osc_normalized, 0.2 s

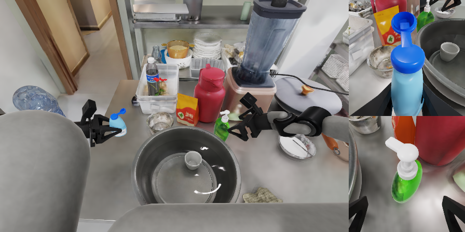R 506 -189 144, 49 56 -67, 75 -66 0, 89. L 460 252 180, 38 -87 -32, -92 -40 0, 31. Base. Camera 67 56 645, 69 -1 -72, -1 -100 0

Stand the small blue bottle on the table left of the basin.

[0.003, -0.005, -0.011, 0.001, 0.003, -0.012, -1.00, 0.050, 0.265, -0.145, 0.005, -0.013, 0.051, 1.00, 0.000, 0.000, 0.000]
